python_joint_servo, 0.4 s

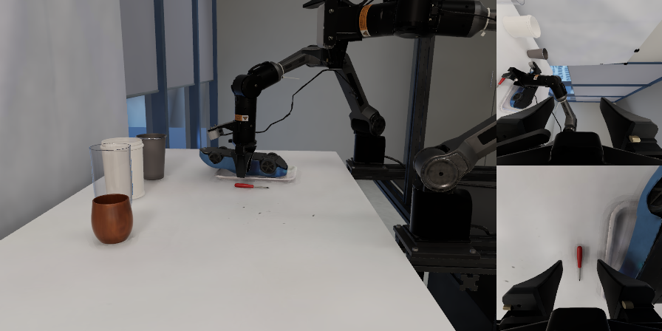R joints 37 127 -98 -1 65 38, 373 -55 51, 4 -1 -100, -7 -100 1, 59. L joints -10 39 -40 -82 34 -8, 218 127 397, 73 -69 -3, -1 -5 100, 83. Camera 273 1023 321, 8 -97 -23, -100 -8 0
right.servo_j([0.638, 2.209, -1.718, -0.009, 1.141, 0.666])
right.gripper.move(0.059)
left.servo_j([-0.172, 0.687, -0.698, -1.438, 0.598, -0.138])
left.gripper.move(0.083)

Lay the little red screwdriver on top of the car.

right.servo_j([0.639, 2.220, -1.728, -0.001, 1.156, 0.660])
right.gripper.move(0.060)
left.gripper.move(0.084)
